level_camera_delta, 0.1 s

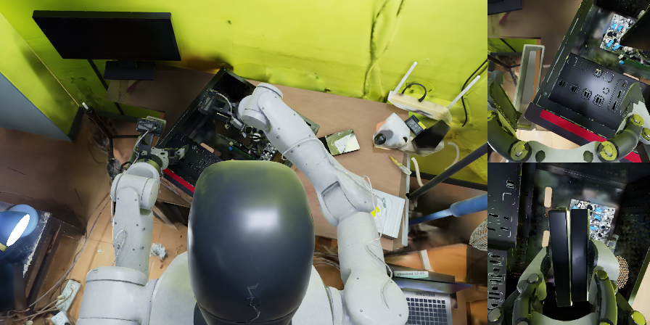R -48 1094 540, -37 88 29, 41 -12 91, 42. L -243 1084 462, 14 59 79, 98 2 -19, 121. Camera 1352, -1 94 34, 100 1 0

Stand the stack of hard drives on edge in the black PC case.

R453535502490511501485
